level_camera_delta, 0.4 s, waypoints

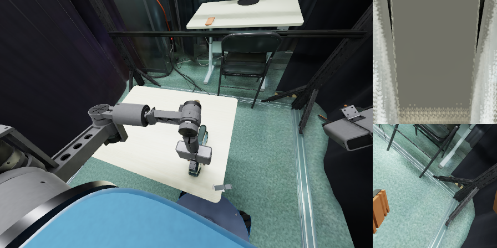R 473 434 282, 13 48 87, 85 -50 15, 68. L -42 604 183, 0 100 -1, -96 0 29, 68. Base. Head 27 60. Camera 624, -12 83 55, 99 15 0

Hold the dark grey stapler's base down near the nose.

R500500500500500500500 L503414500500501499500 B500500500 E499499
